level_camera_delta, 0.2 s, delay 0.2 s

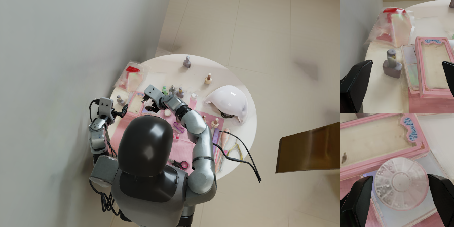R -88 845 474, -58 72 38, 56 2 83, 59. L -228 800 447, 28 36 89, 95 0 -30, 79. Camera 897, 0 90 45, 100 0 0

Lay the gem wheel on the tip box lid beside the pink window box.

R507517497499500496459 L500500500500500500499
